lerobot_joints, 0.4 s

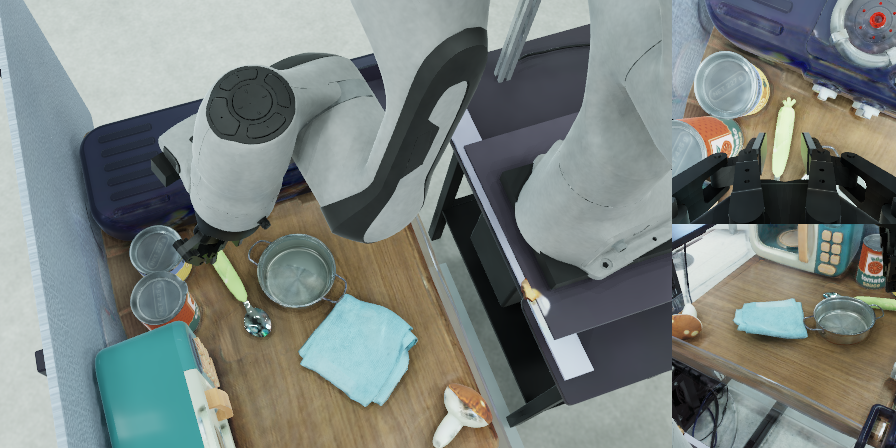R joints -3 11 -10 -154 -26 177 34, 449 -78 76, 20 -10 -97, -90 -41 -14, 32. Camera 411 267 847, -12 -39 -91, -95 30 0
{"j1.pos": -2.9, "j2.pos": 10.7, "j3.pos": -10.2, "j4.pos": -153.9, "j5.pos": -25.8, "j6.pos": 176.8, "j7.pos": 34.0, "grip.pos": 38}

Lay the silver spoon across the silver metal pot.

{"j1.pos": -2.5, "j2.pos": 11.9, "j3.pos": -10.6, "j4.pos": -153.4, "j5.pos": -26.3, "j6.pos": 177.4, "j7.pos": 34.7, "grip.pos": 38}
